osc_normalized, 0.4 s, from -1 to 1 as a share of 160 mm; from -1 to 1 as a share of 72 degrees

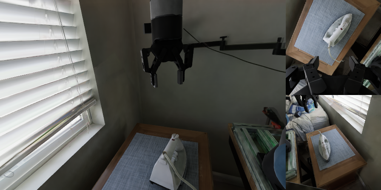R 332 -28 387, -2 5 -100, -87 -49 -1, 63. Camera 269 344 500, 33 -87 -37, -94 -32 -8

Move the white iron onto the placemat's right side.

[-0.005, -0.184, -0.556, 0.058, 0.008, -0.282, -0.49]
